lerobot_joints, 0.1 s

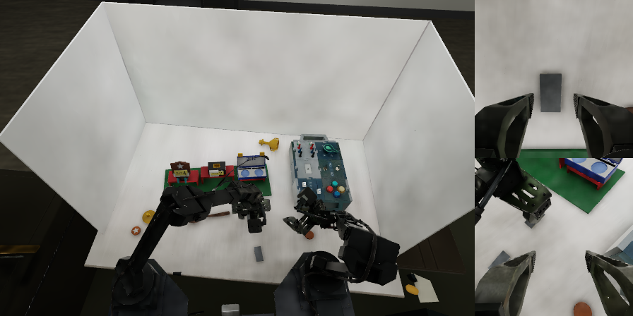R joints -27 -17 73 -110 -46 57, 218 -237 125, 44 54 -72, 68 -73 -13, 65. L joints -56 38 2 0 50 122, 255 -89 29, -1 1 -100, -3 100 1, 47. Camera -167 -8 1059, 57 -4 -82, -6 -100 1
{"right_j1.pos": -27.0, "right_j2.pos": -16.8, "right_j3.pos": 73.2, "right_j4.pos": -110.5, "right_j5.pos": -45.9, "right_j6.pos": 57.4, "right_grip.pos": 98, "left_j1.pos": -56.0, "left_j2.pos": 37.9, "left_j3.pos": 1.9, "left_j4.pos": -0.2, "left_j5.pos": 50.3, "left_j6.pos": 122.1, "left_grip.pos": 71}

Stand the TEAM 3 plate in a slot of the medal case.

{"right_j1.pos": -27.0, "right_j2.pos": -16.8, "right_j3.pos": 73.2, "right_j4.pos": -110.5, "right_j5.pos": -45.9, "right_j6.pos": 57.4, "right_grip.pos": 99, "left_j1.pos": -56.1, "left_j2.pos": 39.0, "left_j3.pos": 1.7, "left_j4.pos": -0.3, "left_j5.pos": 48.7, "left_j6.pos": 122.4, "left_grip.pos": 69}
